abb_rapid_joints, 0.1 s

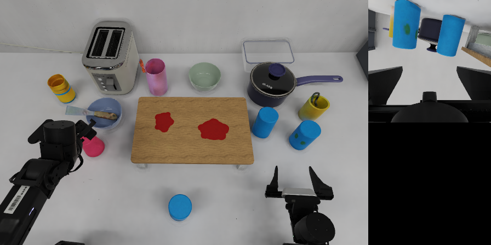R joints -2 1 0 -5 4 -12, 243 -328 115, 99 -11 -12, 8 97 -21, 88. L joints -5 67 52 -30 -18 -46, 340 318 162, 70 24 -67, -59 72 -36, 47. Camera 43 -12 789, 47 1 -88, 1 -100 -1
T_ROB_R: MoveAbsJ [-2.1,1.3,0.1,-5.2,3.7,-12.2], vmax, fine, tool0;
T_ROB_R: g_MoveTo 88.2;
T_ROB_L: MoveAbsJ [-5.4,67.2,52.2,-29.6,-17.6,-46.5], vmax, fine, tool0;
T_ROB_L: g_MoveTo 47.4;

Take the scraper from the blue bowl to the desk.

T_ROB_L: MoveAbsJ [-4.9,77.6,63.9,-39.7,-17.9,-56.6], vmax, fine, tool0;
T_ROB_L: g_MoveTo 46.1;
